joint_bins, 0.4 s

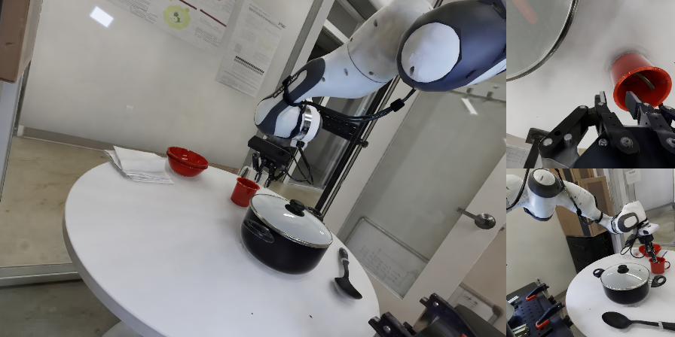R joints 12 72 -32 -68 28 142 42, 768 -169 114, 14 -21 -97, 87 49 2, 34. Camera 142 458 369, 72 -65 -24, -53 -75 40

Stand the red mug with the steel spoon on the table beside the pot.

123 140 128 143 128 126 130 99
